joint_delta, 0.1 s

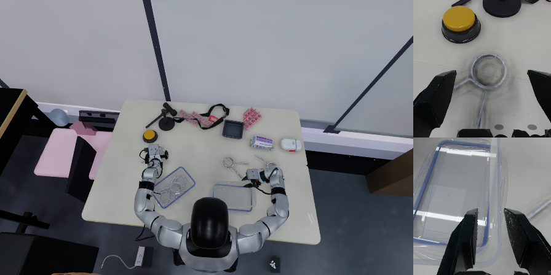R joints -51 -54 38 41 24 -14 90, 286 -161 63, -13 72 -68, 99 16 -2, 29. L joints -46 55 -27 26 -70 34 17, 424 294 68, 81 12 -58, 15 -99 1, 80. Camera -98 10 1175, 49 3 -87, 6 -100 1

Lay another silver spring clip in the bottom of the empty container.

R505497489500507501500502 L500500500500500500500501
